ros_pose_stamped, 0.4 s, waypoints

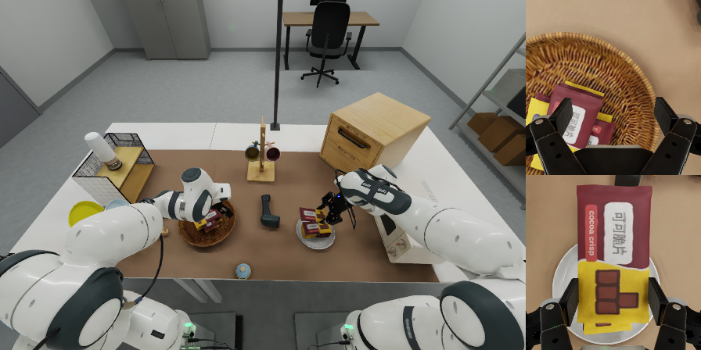R 401 -231 121, -2 53 -85, 100 2 -2, 66. L 437 214 95, 16 -15 -98, -61 -79 2, 87. Camera -81 17 964, 65 1 -76, 1 -100 -1
right_pose: {position: {x: 0.4014, y: -0.2310, z: 0.1212}, orientation: {x: -0.676, y: -0.683, z: -0.188, w: 0.202}}
right_gripper: {position: 0.0659}
left_pose: {position: {x: 0.4365, y: 0.2143, z: 0.0950}, orientation: {x: 0.941, y: -0.322, z: 0.100, w: 0.044}}
left_gripper: {position: 0.0871}

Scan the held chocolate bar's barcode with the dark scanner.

right_pose: {position: {x: 0.4113, y: -0.1847, z: 0.1869}, orientation: {x: -0.644, y: -0.596, z: -0.356, w: 0.323}}
right_gripper: {position: 0.0260}
left_pose: {position: {x: 0.4773, y: 0.0624, z: 0.0977}, orientation: {x: 0.998, y: -0.056, z: 0.017, w: 0.001}}
left_gripper: {position: 0.0876}
